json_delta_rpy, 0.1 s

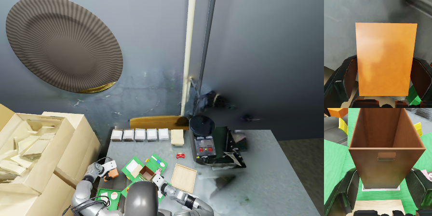R 246 -3 58, 58 69 -43, 76 -65 -3, 58. L 294 267 47, 13 -29 -95, -92 -39 -1, 63. Camera -50 -46 1071, 66 -4 -75, -4 -100 1

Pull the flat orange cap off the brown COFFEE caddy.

{"right": {"position": {"x": -1.7, "y": -0.3, "z": -0.1}, "grip": 0.21}, "left": {"position": {"x": -0.2, "y": 0.4, "z": -0.4}, "grip": 0.28}}
